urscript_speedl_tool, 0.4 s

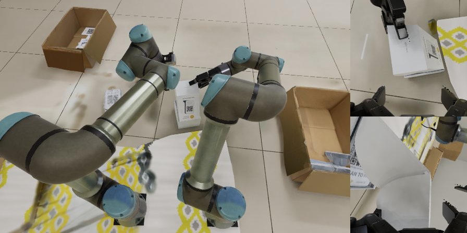R 73 794 699, -91 31 -27, -18 -89 -41, 88. L -44 719 659, 29 95 12, -1 13 -99, 88. Camera 1005, -1 84 54, 100 1 0

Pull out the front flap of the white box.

speedl(in_tool([0.027, 0.045, -0.011, -0.03, 0.09, -0.29]), a=5) # right
rq_move(1) # right
speedl(in_tool([0.028, 0.015, -0.018, -0.13, -0.08, -0.06]), a=5) # left
rq_move(0) # left
